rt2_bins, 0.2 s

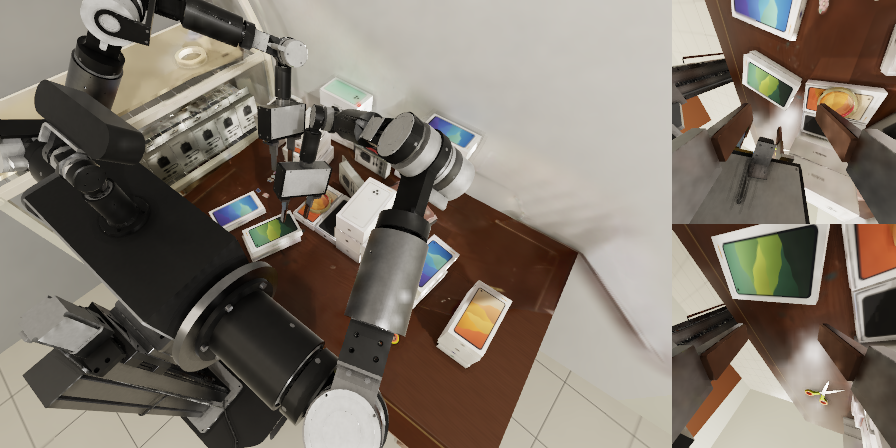R 315 -23 149, -43 -3 -90, 83 -41 -39, 64. L 401 91 220, -42 -21 -88, 91 -3 -42, 58. Camera -21 -430 918, 42 33 -85, 61 -79 0

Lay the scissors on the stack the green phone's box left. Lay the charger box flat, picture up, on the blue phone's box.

0 113 91 143 94 94 135 31 161 103 126 143 95 109 32
